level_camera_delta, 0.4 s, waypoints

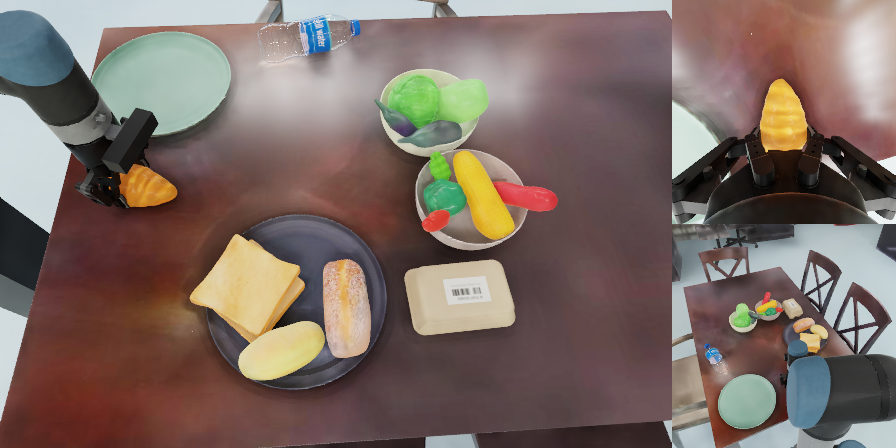R -334 615 382, 0 100 1, -30 0 -95, 60. Camera 630, 1 89 45, 100 -1 0

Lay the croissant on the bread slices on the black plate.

R503433498499499500460
